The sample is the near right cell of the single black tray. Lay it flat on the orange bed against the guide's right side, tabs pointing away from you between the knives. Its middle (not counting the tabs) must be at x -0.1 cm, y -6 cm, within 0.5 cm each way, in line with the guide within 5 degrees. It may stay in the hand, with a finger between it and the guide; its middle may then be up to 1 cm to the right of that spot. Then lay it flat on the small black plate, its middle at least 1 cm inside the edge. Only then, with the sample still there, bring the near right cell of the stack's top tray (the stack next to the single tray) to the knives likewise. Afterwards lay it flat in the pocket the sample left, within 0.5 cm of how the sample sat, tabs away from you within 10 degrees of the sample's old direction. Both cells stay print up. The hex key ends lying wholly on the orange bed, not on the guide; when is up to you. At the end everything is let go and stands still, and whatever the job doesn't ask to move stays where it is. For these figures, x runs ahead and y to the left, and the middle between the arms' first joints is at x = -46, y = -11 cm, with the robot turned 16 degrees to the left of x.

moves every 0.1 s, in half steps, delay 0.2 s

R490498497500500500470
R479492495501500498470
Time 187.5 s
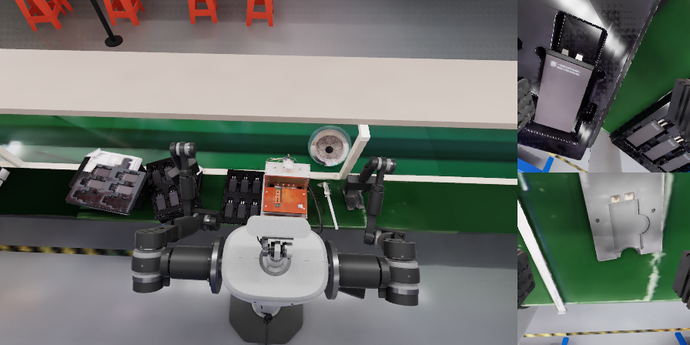C561 R626834404501600497600498494080e630813338 L408818413500600498577501564080e424807357

R472490494503500500484
R472490494
R474492496
R474492496e500498503
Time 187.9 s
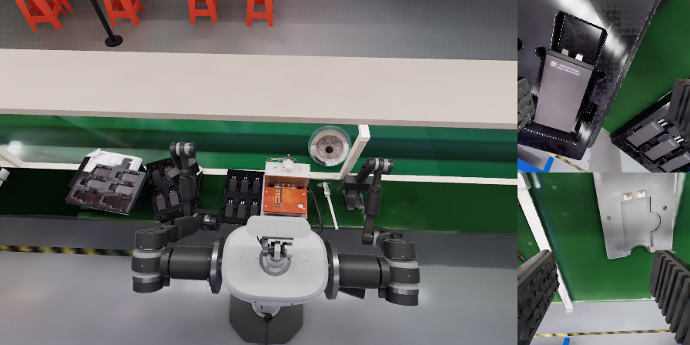C561 R621833403501600498600499494051e628814338 L408818413500600498577501564080e424807357

R472490494e503498502
R479490495
R478490494
R475490494
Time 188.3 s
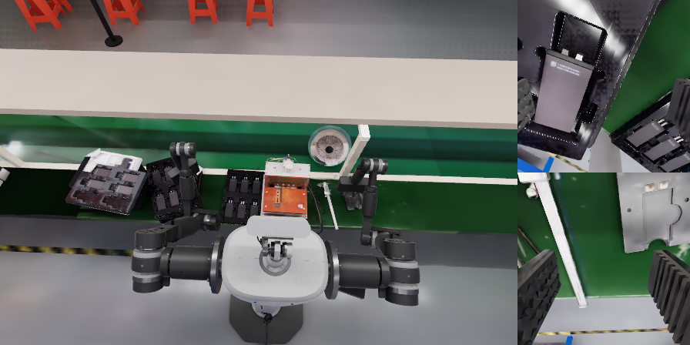C561 R615833401501600497600499494051e626814338 L408818413500600498577501564080e424807357

R474492496
R474492496
R472490494503500500500e502498501
R472490494e503498502
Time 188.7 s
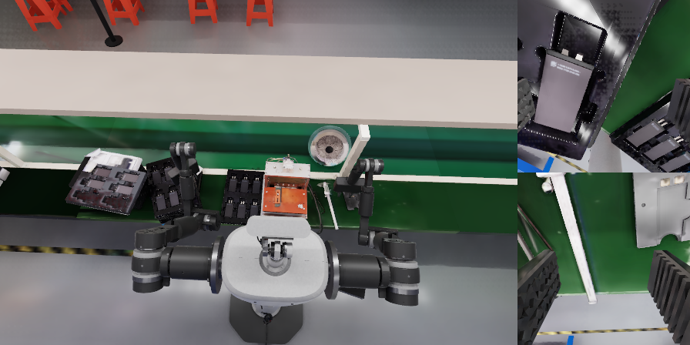C561 R610832400501600497600499494051e624814338 L408818413500600498577501564080e424807357

R476490495
R476490495
R476492495
R475492494502500501500
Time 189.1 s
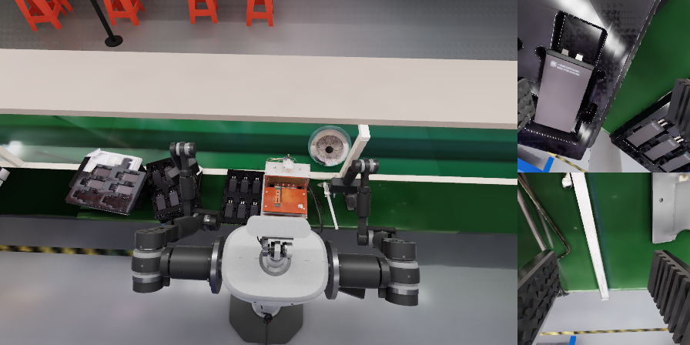C561 R604831399501600498600499494051e623814338 L408818413500600498577501564080e424807357

R472490494e500498503
R474490496e504496505
R476490495
R475492494503500500500
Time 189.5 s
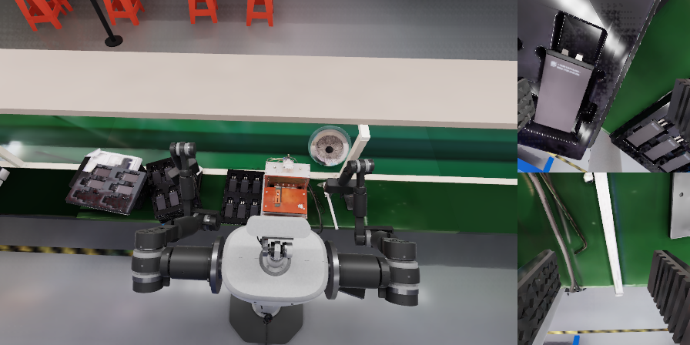C561 R598830398500600498600500494051e620814339 L408818413500600498577501564080e424807357

R472492494
R476492495
R476492495e504494508
R474492496e507494507
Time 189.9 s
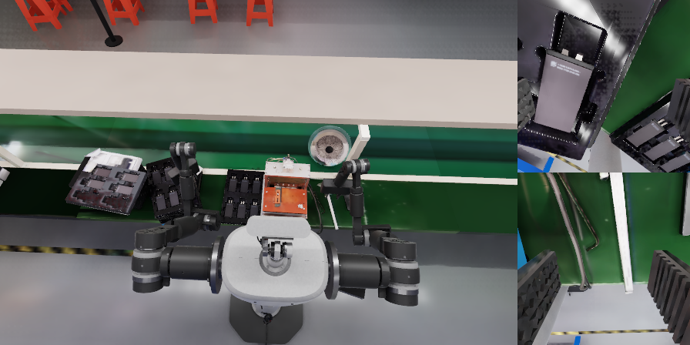C561 R593829396500600499600500494051e618814339 L408818413500600498577501564080e424807357

R478492496
R474492496503500500500
R472492494
R472492494
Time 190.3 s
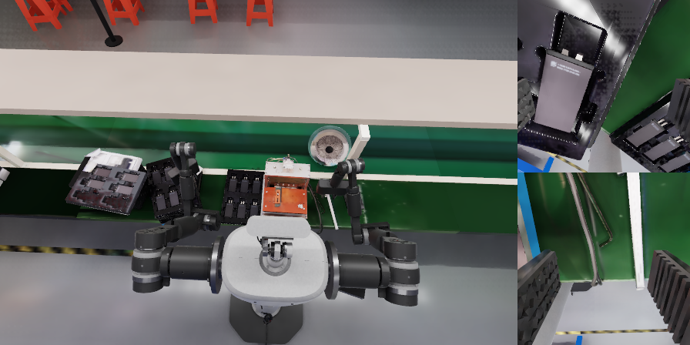C561 R587828395500600499600500494051e617813340 L408818413500600498577501564080e424807357

R474492496e501494508
R475492497e506492509
R480492498504500498500
R477494498507500497500
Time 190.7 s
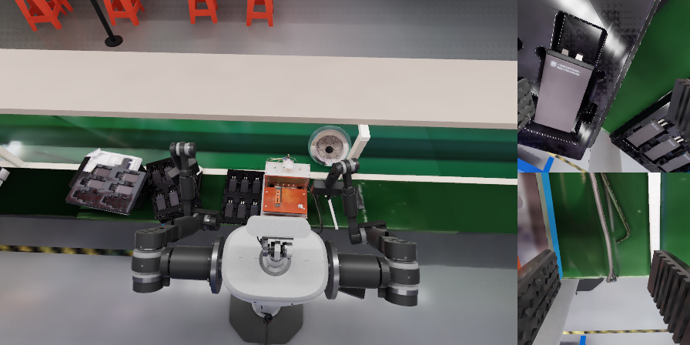C561 R581827394499600500600501494051e614813341 L408818413500600498577501564080e424807357

R472494497507498500500
R472494497506500499500
R474494496506500499500e501494506
R471494496e506494509
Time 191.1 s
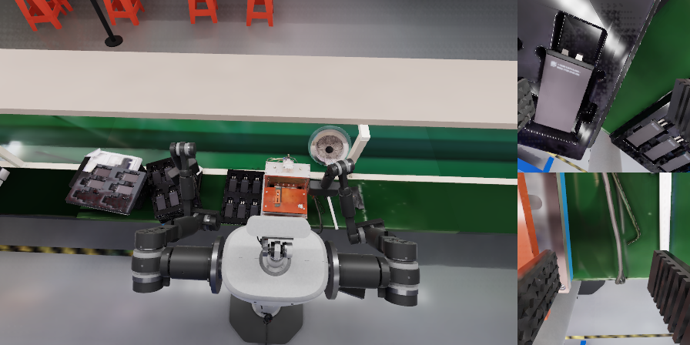C561 R576827394500600503600500493051e612812341 L408818413500600498577501564080e424807357

R477494498506500499500
R477492498506500499500
R477494498507500497500
R474494498508500499500
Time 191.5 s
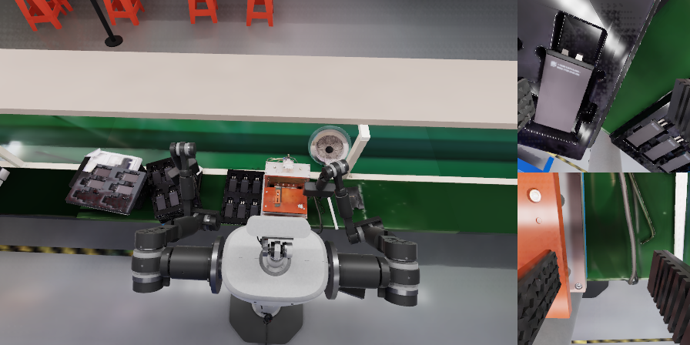C561 R570826393500600506600500494050e611812342 L408818413500600498577501564080e424807357

R472494497507500500500e504494508
R472496497507500500500e507492510
R477496501507498497500
R474496498507500497500
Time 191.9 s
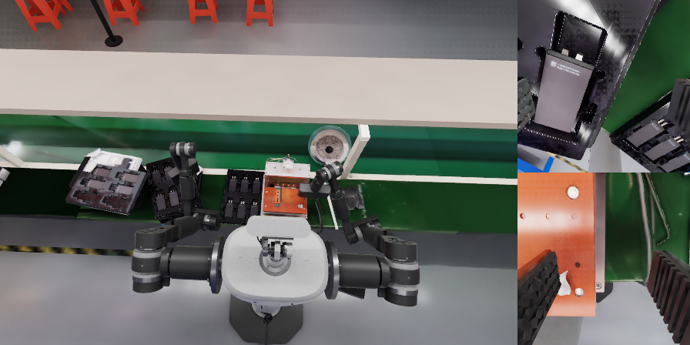C561 R563826393500599511600501494050e609812342 L408818413500600498577501564080e424807357

R471494499508500499500
R474494498507500500500
R477496498506500499500e503490512
R474496498506500499500e507488515
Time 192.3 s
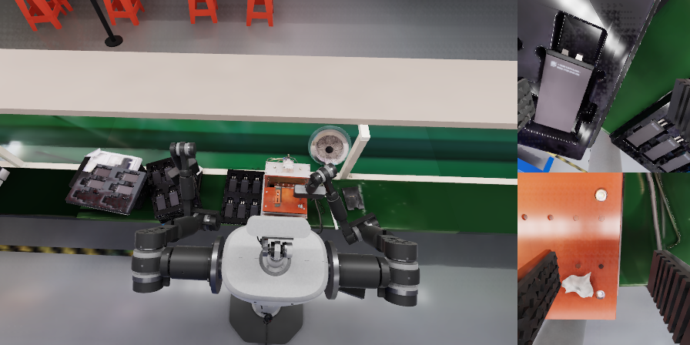C561 R558825393501599516600500494050e607811342 L408818413500600498577501564080e424807357

R476494502508498499500
R476496500508500499500
R474496498506500499500
R471496499506500499500e496490512
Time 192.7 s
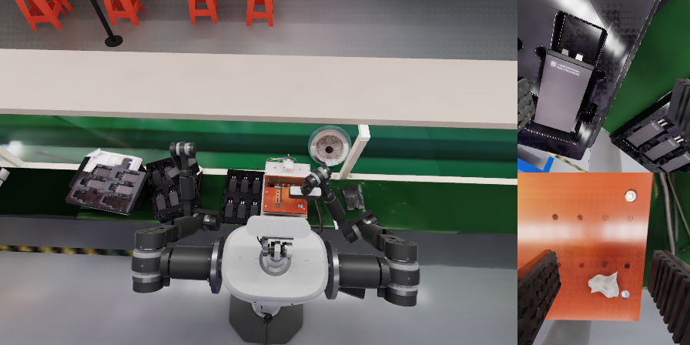C561 R552825393501598520600500494050e607810344 L408818413500600498577501564080e424807357

R473496500508500499500e499488514
R479494502507498497500
R478494499506500499500
R473496500507500500500
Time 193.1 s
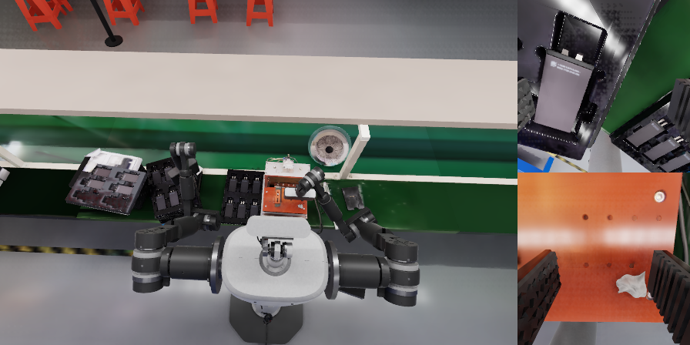C561 R546825393501597524600500494050e604809345 L408818413500600498577501564080e424807357

R471496499507500500500
R472496497507500500500e497488515
R473496500508500499500e500486517
R476496502508500496500
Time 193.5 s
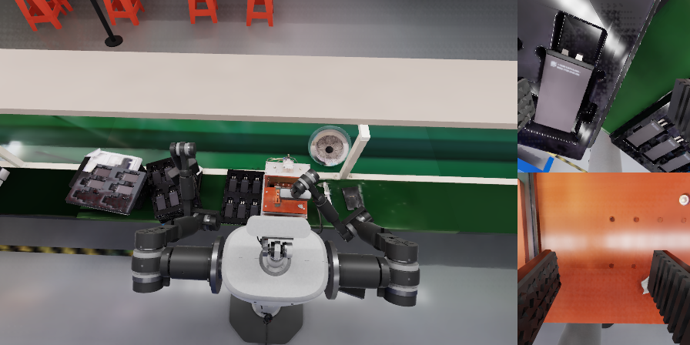C561 R540825392501596529600501493050e601808345 L408818413500600498577501564080e424807357

R474496498507500497500
R476496500507500500500
R476496500507500500500e498488513
R474496498507500500500e497484518
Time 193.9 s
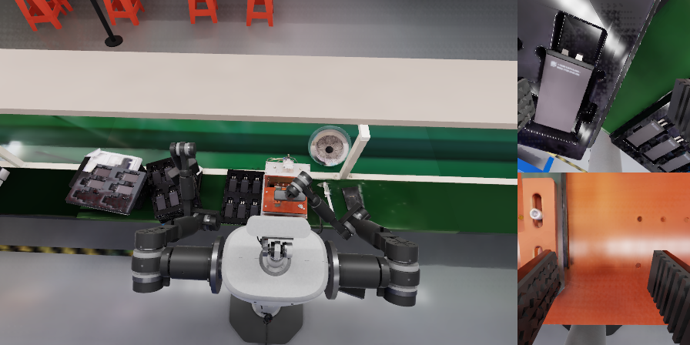C561 R535825393502594533600500494050e599806347 L408818413500600498577501564080e424807357

R475494504508500499500
R473494503508500499500
R473496500508500499500
R473496500507500500500
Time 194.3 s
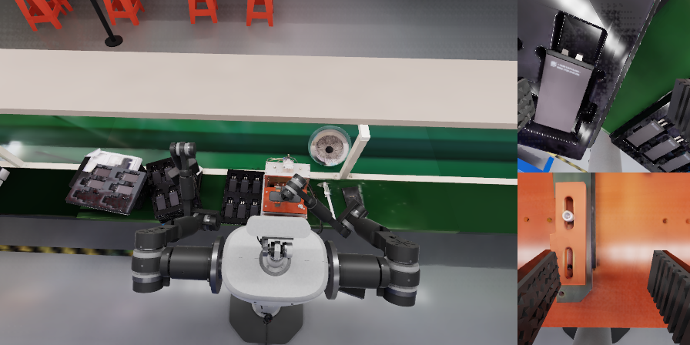C561 R529825393502593538600500493050e597804349 L408818413500600498577501564080e424807357

R473496500507500500500e491484516
R476496500507500497500e494482518
R479496502507500497500
R474496501507500500500
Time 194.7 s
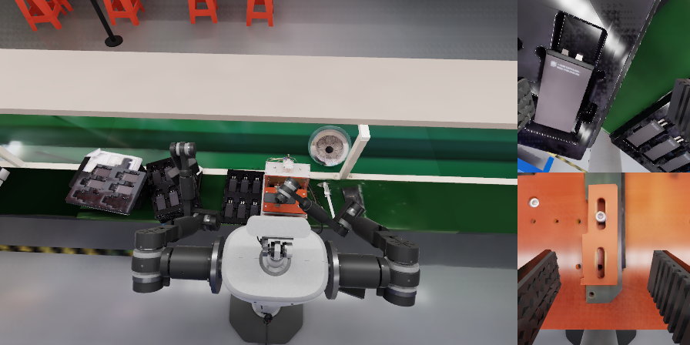C561 R523825393503591542600500493050e593803349 L408818413500600498577501564080e424807357

R473496500508500499500
R473496500508500499500e486484512
R473496500507500500500e488482513
R475494504508500499500
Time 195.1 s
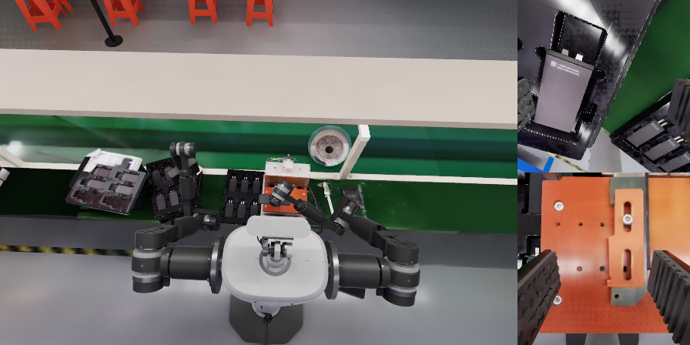C561 R517825393503588547600500493050e590801350 L408818413500600498577501564080e424807357

R472496502508500499500
R474496498507500500500
R476496500507500500500
R474496501508500499500e484486508
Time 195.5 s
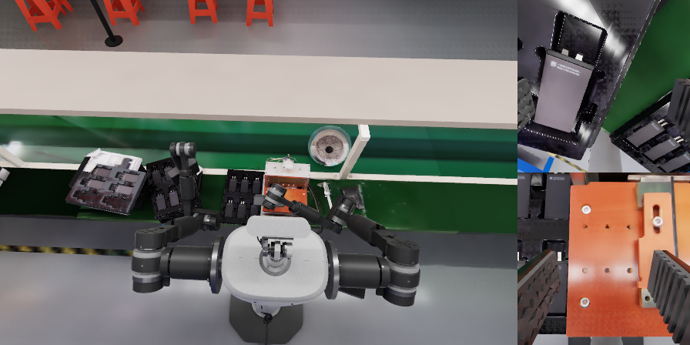C561 R511824393504586551600500493050e586798351 L408818413500600498577501564080e424807357

R473496500508500499500e481484509
R473496503508500499500
R473496500507500500500
R473496500507500500500
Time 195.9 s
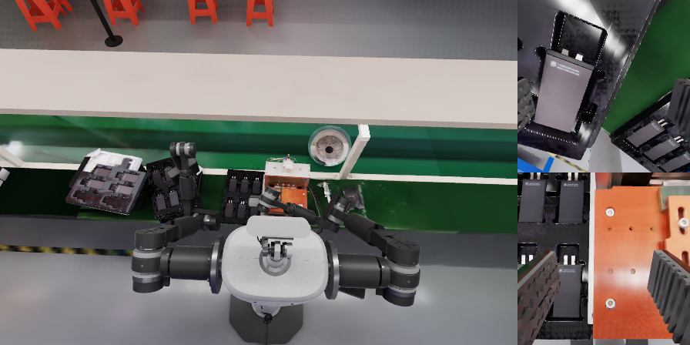C561 R506825393504583556600500493050e582797351 L408818413500600498577501564080e424807357

R473496500507500500500
R476496500507500500500
R477504498508502499500
R478510496508502499500
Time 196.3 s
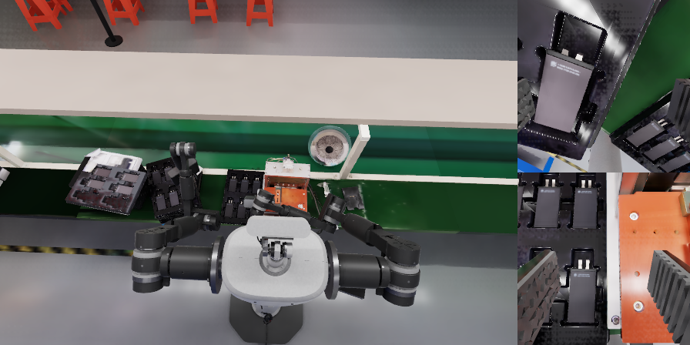C561 R500824394504580560600500493050e577795350 L408818413500600498577501564080e424807357

R479512495508500499500e487494498
R479514495510500500500e488494499
R480512498510500500500
R478512496508500499500
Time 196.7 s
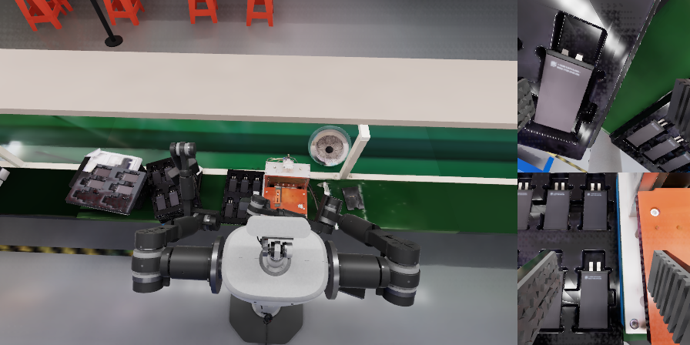C561 R495827393505576564600500492050e574795349 L408818413500600498577501564080e424807357

R480512498508500499500
R489518495508500499500
R497524493507500500500
R500526493506500499500
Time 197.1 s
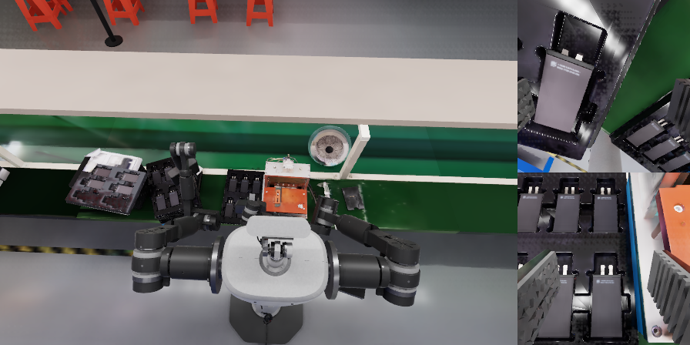C561 R491830393506572569600500492050e571795347 L408818413500600498577501564080e424807357

R503526492506500499500
R503526492506500499500
R502526494506500499500e504520478
R502522494506500499500e502520477
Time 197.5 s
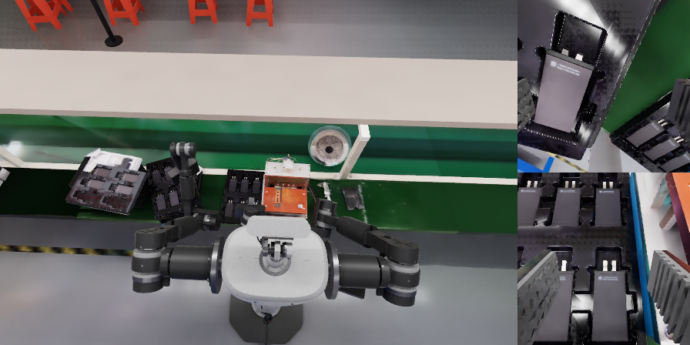C561 R490836391506569572600500492050e571797345 L408818413500600498577501564080e424807357

R503518492
R504514495503500500500
R502514497
R502516497504502501500
